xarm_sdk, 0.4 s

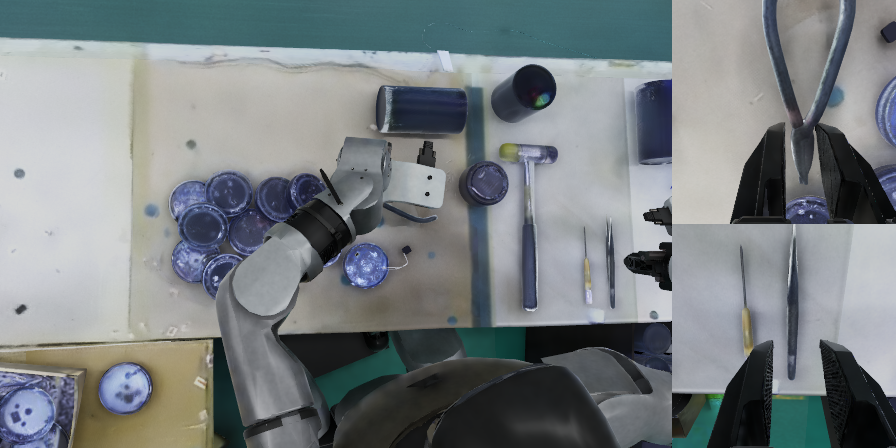R 39 -393 69, 11 -2 -99, -33 -94 -2, 25. L 247 -83 45, -17 -26 -95, -88 48 2, 16. Camera 212 137 863, 3 -18 -98, -35 -92 16
right.set_servo_cartesian([39.1, -392.9, 68.6, -178.7, -6.5, -19.5])
right.set_gripper_position(261)
left.set_servo_cartesian([247.5, -82.9, 45.1, 178.7, -18.0, -118.3])
left.set_gripper_position(164)

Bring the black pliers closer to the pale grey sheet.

right.set_servo_cartesian([39.1, -392.8, 68.6, -178.7, -6.5, -19.5])
right.set_gripper_position(268)
left.set_servo_cartesian([247.8, -88.0, 16.3, 179.4, -18.2, -120.5])
left.set_gripper_position(0)
